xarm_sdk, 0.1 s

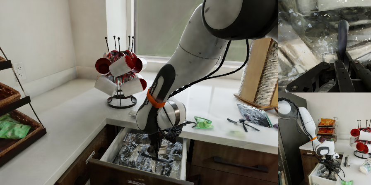R 504 -105 -98, -1 -1 -100, -39 92 0, 11. Camera 83 363 467, 70 -61 -37, -65 -76 1
arm.set_servo_cartesian([504.4, -105.2, -98.3, -179.8, -0.8, -156.9])
arm.set_gripper_position(112)

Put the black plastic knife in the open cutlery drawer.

arm.set_servo_cartesian([511.6, -106.0, -97.9, -179.9, -0.3, -156.7])
arm.set_gripper_position(4)
